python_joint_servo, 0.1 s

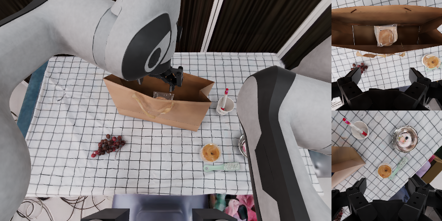R joints -34 -37 24 -144 15 108 -15, 366 -288 349, 0 0 -100, -76 -66 0, 75. L joints -23 -5 -5 -112 1 107 -59, 475 3 380, 1 3 -100, -25 -97 -3, 85. Camera 203 -24 842, 38 0 -93, 0 -100 0
right.servo_j([-0.586, -0.651, 0.412, -2.505, 0.259, 1.883, -0.268])
right.gripper.move(0.075)
left.servo_j([-0.405, -0.080, -0.080, -1.955, 0.025, 1.872, -1.030])
left.gripper.move(0.085)

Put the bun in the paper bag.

left.servo_j([-0.408, -0.097, -0.083, -1.993, -0.006, 1.896, -1.036])
